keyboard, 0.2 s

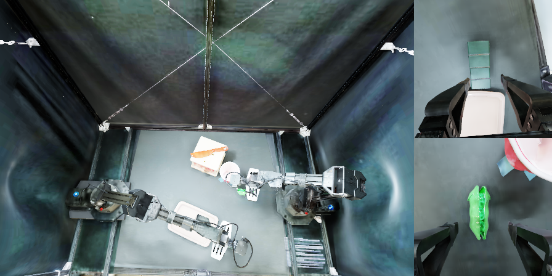R 242 1159 278, -8 100 2, 16 -1 99, 63. L 105 1164 36, 21 97 -10, -36 -2 -93, 50. Camera 1227, 3 90 44, 100 -3 0

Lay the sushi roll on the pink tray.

R> f10 L> d3 f9 s1 z14
